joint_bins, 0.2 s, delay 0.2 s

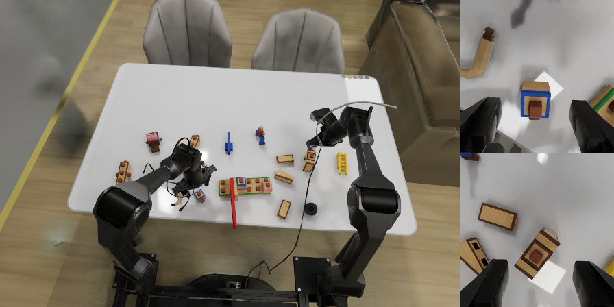R joints -2 112 -101 11 68 -26, 439 -261 139, 18 18 -97, 43 -90 -9, 51. L joints -25 104 -66 1 59 -69, 276 157 63, -1 0 -100, 62 -78 0, 55. Camera -101 13 960, 51 4 -86, 7 -100 0

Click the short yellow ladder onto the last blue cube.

121 133 126 122 128 141 139 128 128 128 128 128 128 151
